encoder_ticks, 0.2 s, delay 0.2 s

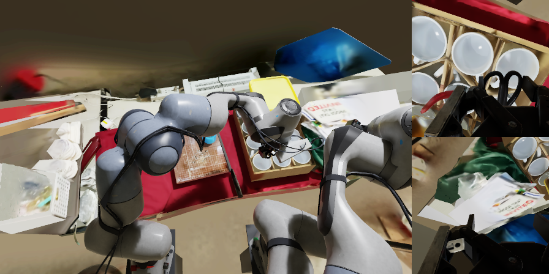R joints -28 -65 -15 -155 -17 122 5, 244 -508 419, 40 -32 -86, 62 79 -1, 88. L joints -10 30 -52 -109 31 128 -102, 342 -282 149, 3 -5 -100, -42 91 -6, 62. Camera -123 16 1096, 51 -2 -86, -6 -100 -1
1733,1308,1873,280,1854,3437,2106,88,1936,2392,1453,805,2404,3505,891,62

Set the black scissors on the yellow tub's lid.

1733,1308,1873,280,1854,3437,2106,88,2161,2132,1336,550,2277,3694,1128,22
